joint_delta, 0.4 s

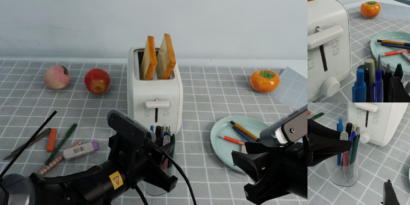R joints 35 57 -29 -17 8 16, 260 -130 195, 71 44 -55, 53 -84 2, 25. L joints -42 101 -35 2 -46 -6, 326 -8 134, 70 -66 -29, -67 -74 5, 12. Camera 16 29 525, 74 -3 -67, -1 -100 3

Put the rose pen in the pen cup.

R500500500500500500501 L497501509492500508496
